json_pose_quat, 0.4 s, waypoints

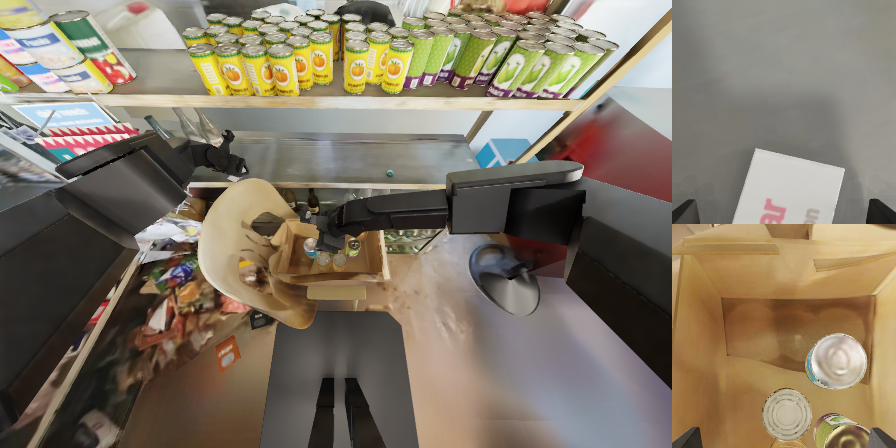R 459 75 -276, 4 57 -82, 100 -7 0, 66. L 748 396 -284, 48 -14 -87, -28 -96 0, 66. Base. Camera 217 25 241, 49 0 -87, 1 -100 1
{"right": {"position": [0.459, 0.075, -0.276], "rotation": [0.205, -0.697, -0.651, -0.221], "gripper": 0.066}, "left": {"position": [0.748, 0.396, -0.284], "rotation": [0.035, 0.956, -0.136, 0.257], "gripper": 0.066}, "base": [0.000, 0.000, 0.000]}

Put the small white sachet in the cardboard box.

{"left": {"position": [0.744, 0.398, -0.289], "rotation": [0.038, 0.957, -0.136, 0.254]}}
